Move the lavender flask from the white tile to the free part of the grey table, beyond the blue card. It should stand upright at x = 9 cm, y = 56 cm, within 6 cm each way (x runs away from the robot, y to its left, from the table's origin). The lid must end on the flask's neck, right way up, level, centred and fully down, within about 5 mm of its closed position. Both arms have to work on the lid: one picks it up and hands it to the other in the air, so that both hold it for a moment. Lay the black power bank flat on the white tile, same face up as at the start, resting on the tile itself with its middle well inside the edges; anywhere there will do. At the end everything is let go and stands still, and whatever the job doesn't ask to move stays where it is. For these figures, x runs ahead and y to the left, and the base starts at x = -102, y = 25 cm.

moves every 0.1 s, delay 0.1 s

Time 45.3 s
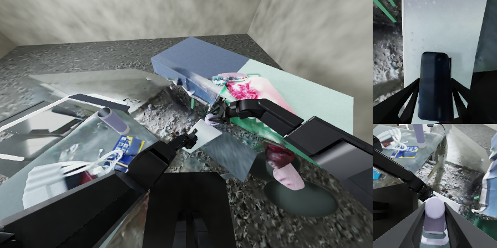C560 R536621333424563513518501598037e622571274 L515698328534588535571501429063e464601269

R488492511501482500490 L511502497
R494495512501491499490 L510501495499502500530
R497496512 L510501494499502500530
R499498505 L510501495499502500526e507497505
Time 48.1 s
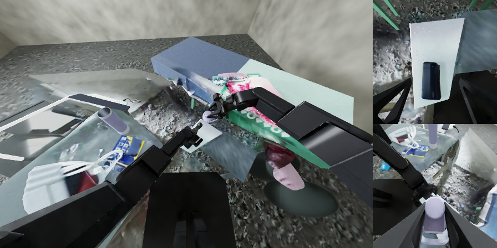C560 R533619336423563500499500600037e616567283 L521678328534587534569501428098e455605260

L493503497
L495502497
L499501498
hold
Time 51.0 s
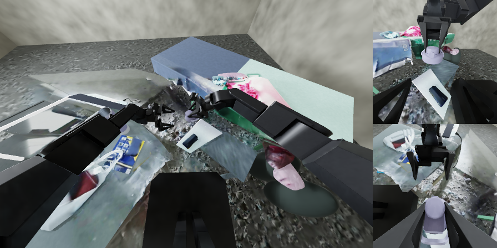C560 R507619336423564500498499600037e601574290 L488625334599515503503497400098e413578278

R490500500 L489495504501502498500
R486499499 L489495506501502498500
R487499498 L488494507501501499500
R491499499 L490496507500501499500
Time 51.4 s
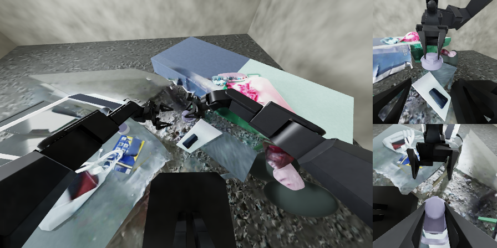C560 R503619336423564500499499600037e598575291 L486623334599510498498499400098e413575280

R493500500 L490496505501501498500
R491500500 L490497506501500500500
R490499499 L491496506501501500500
R493499499 L491498505
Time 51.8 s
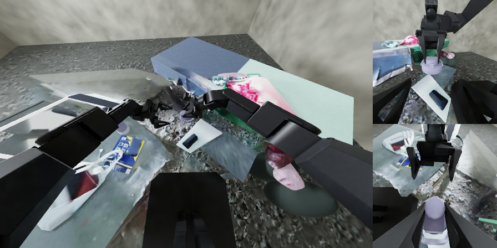C560 R500619336423563500499499600037e596575292 L484620334600506495495500400098e413573282

R497499499 L494500506
L495501505
L495502504
L495501504
L495501504
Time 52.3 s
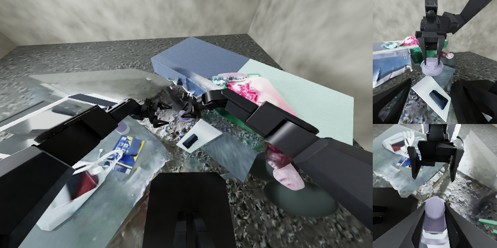C560 R499619336423563500499499600037e595576292 L483620335600506494494500400098e413572283

L496501504
L497500503
hold
hold
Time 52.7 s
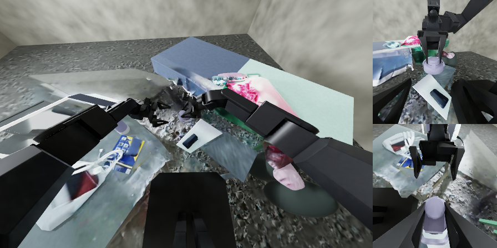C560 R498619336423563499498499600037e595575292 L482620336600507495495500400098e412572284

hold
L514504501500498499500
L529508501500497499500
L526504500500498497500
L534504495499500497500
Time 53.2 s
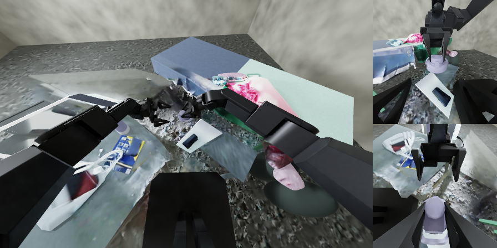C560 R498619336423563499498499600037e595575292 L484622337600509499499501400098e413573283

L534502497
L529499497500500496500
L530498496500501496500
L528497497500501497500
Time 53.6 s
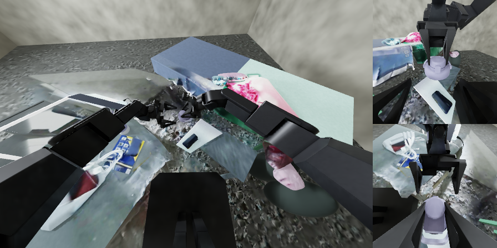C560 R498619336423563499498499600037e595575292 L492624337599510500500501400098e417576283

L528496496500501496500
L525496495500501496500
L521497495500501497500
L520496496500501497500
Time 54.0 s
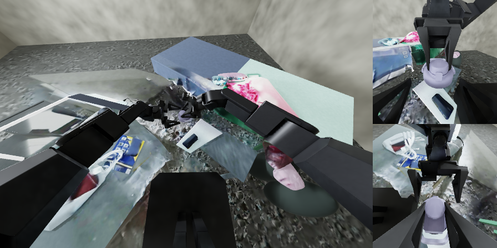C560 R498619336423563499498499600037e595575292 L497624337599510501501500400098e420578283

L521494496500501496500
L522494495500502496500
L519495495500502496500
L518496496500501497500
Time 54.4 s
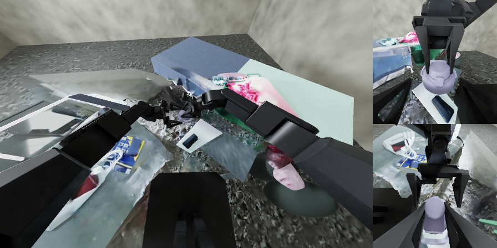C560 R498619336423563499498499600037e595575292 L500624337600509501501500400098e421579283

L518497496
L516496496500501497500
L515495495500502496500
L513495496500502497491
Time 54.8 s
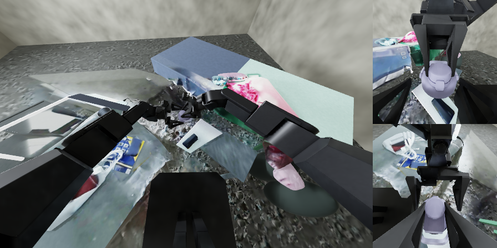C560 R498619336423563499498499600037e595575292 L501625338600510501501500400098e422580283

L513496496500501498491
L512496497500501497495
L512494496501502496500
L510498496
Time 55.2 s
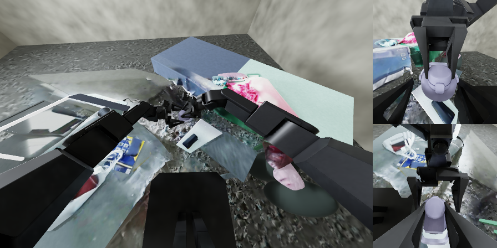C560 R498619336423563499498499600037e595575292 L503624337600508501501500400089e423580283

L505499498
L502500499500500500460
L502500499500500500460
L501500499500500499460
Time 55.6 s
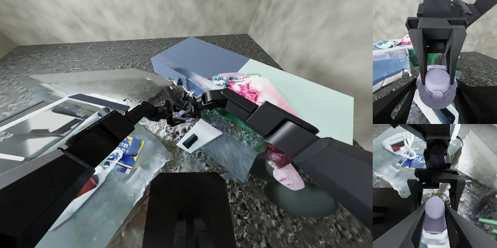C560 R499619336423564500499499600037e595575292 L504623337600507500500501400073e424580284

L501499500500500500460
L501500500500500500460
L501499500500500500460
hold
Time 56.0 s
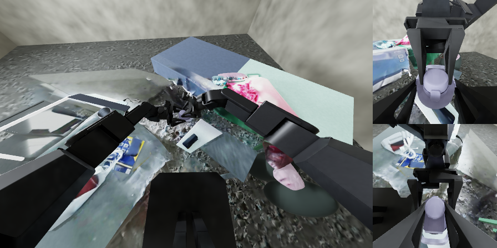C560 R499619336423564500499499600037e595575293 L505624336600508500500500400070e424581283

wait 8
R500501499500500500519
R500501499499500500519
R500500500500500500517
L498501501
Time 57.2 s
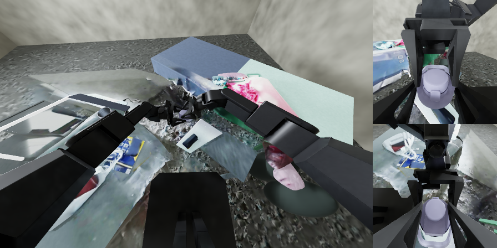C560 R498619336423563499499500600052e595575293 L505623336600507499499501400070e424581283

L497502501
L497502501
L497502501
R505497500 L497502501
R508494500 L498502501
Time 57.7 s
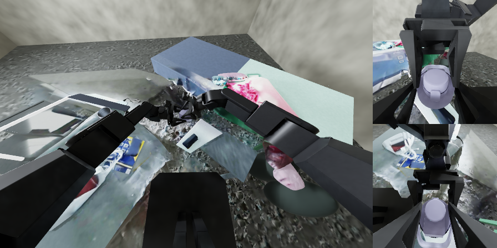C560 R498619336423563499499499600053e595575292 L505623336600507499499501400070e424581283

R514487500 L491502501
R524485501 L484501501
R530482504501503502500 L473501498500496501490
R529479506501504504500 L462501497500492502490
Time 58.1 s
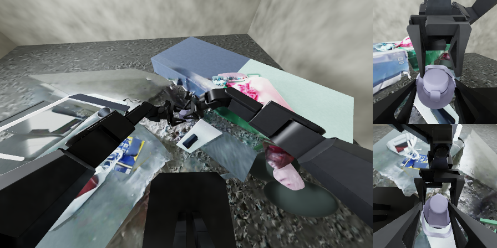C560 R503615334423563498498500600053e599574291 L504622336600506500500501400070e422581282

R528479504501506508508 L456498491500487500490
R528481502502507511508 L461496486500484500490
R530484499501509513512 L464493481501484500490
R531488497500509513508 L465490481502484500490
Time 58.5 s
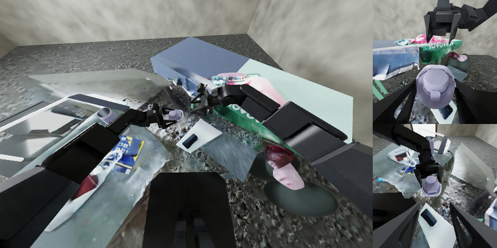C560 R511605337415552506505498600061e609573286 L489622334598507520520499402070e411584267

R531487498501509513511 L465488483502483500490
R530485500502510513508 L466488482502483500490
R530484500502510513511 L466489481501484500490
R531486499501509513507 L467488481501484500490
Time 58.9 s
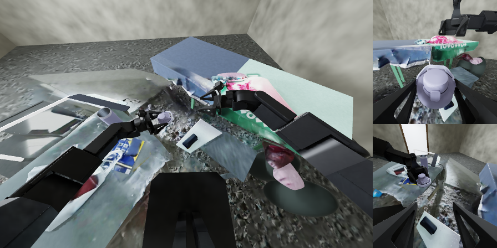C560 R521598337407533517518499598074e617574275 L476620329589506545546499411070e401586245

R521493499500506507500 L466488484502483501490
R512501500500503501500 L467488482501484500490
R503500499 L468488482501484500490
R503500500 L468488483501484501490
